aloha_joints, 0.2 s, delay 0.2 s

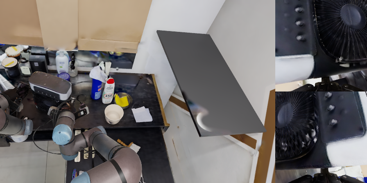R joints 131 -42 88 -199 -116 118, 626 265 162, 89 20 -41, 44 -17 88, 0. L joints 108 -51 118 -226 -123 -73, 640 495 168, 92 -28 -29, -25 16 -95, 0. Camera 1 5 1121, 64 -7 -76, 16 -96 22
[1.881, -0.893, 2.051, -3.942, -2.153, -1.280, 0.00, 2.292, -0.730, 1.536, -3.480, -2.019, 2.066, 0.00]

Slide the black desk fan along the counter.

[1.889, -0.886, 2.038, -3.926, -2.206, -1.263, 0.00, 2.311, -0.738, 1.540, -3.474, -2.046, 2.087, 0.00]
